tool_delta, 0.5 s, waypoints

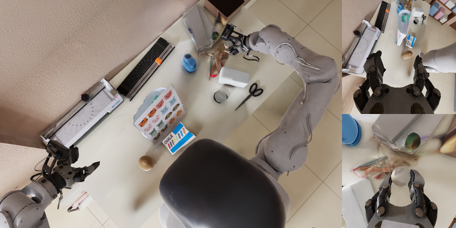R 280 1190 588, -51 82 27, 47 0 88, 43. L -280 895 38, 52 61 60, 85 -29 -44, 79. Camera 1236, 0 98 21, 100 0 0

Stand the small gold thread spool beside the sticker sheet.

R548469423499502501472 L501499500500500500501
